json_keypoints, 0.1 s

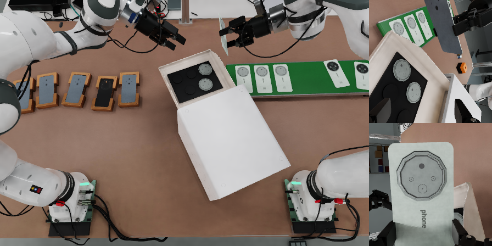R 536 -144 344, 0 88 -47, 2 -47 -88, 73. L 487 32 374, -22 -79 -57, -37 -47 80, 82. Camera -76 3 1047, 35 2 -94, -1 -100 -2
{"right": {"points": [536.1, -249.9, 400.7, 535.4, -122.2, 384.9, 537.5, -166.3, 302.8]}, "left": {"points": [513.6, 127.0, 441.5, 468.4, 7.7, 414.5, 506.1, 55.5, 332.7]}}

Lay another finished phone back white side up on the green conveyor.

{"right": {"points": [522.8, -325.4, 382.9, 521.6, -206.9, 337.2, 522.2, -260.7, 273.6]}, "left": {"points": [493.4, 72.8, 453.9, 440.2, -26.9, 389.1, 494.7, 34.2, 329.5]}}
